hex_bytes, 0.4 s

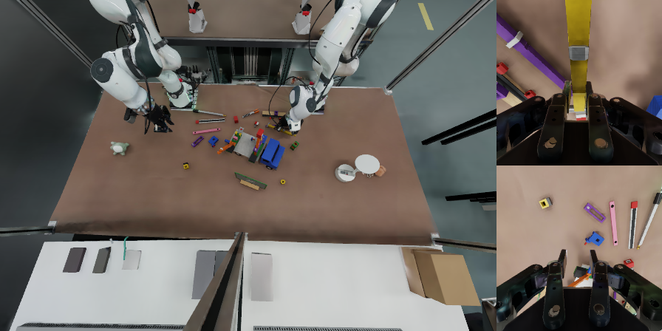R -389 689 435, 9 99 8, 7 -9 99, 33. L 202 979 613, -34 92 19, -49 0 -87, 16. Camera 1053, 0 95 31, 100 0 0

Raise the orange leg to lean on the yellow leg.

8008008008008008009CC6E67E37DD904994AE2FFF
